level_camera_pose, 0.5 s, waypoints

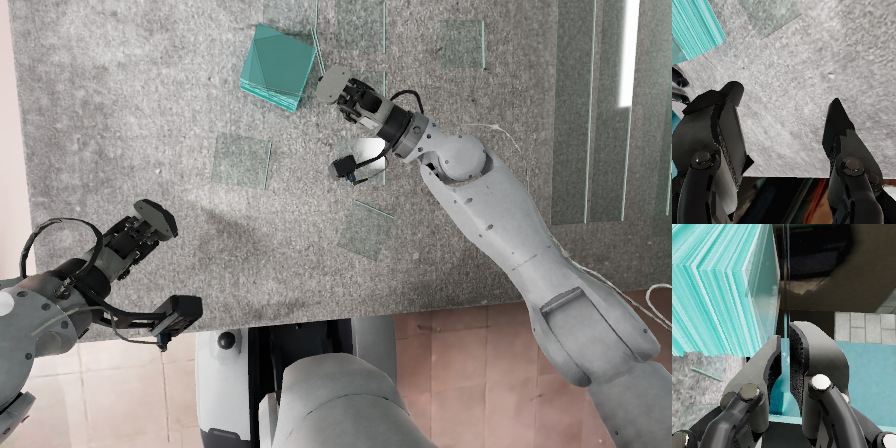R 108 600 156, -87 11 48, -10 -99 5, 5. L -138 546 -59, 40 82 41, -58 57 -58, 47. Camera 711, 21 97 -11, 98 -21 0
R527650289413511548490401505005 L465637235540582541442557442047

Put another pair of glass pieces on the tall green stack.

R526650290417531546473405515017
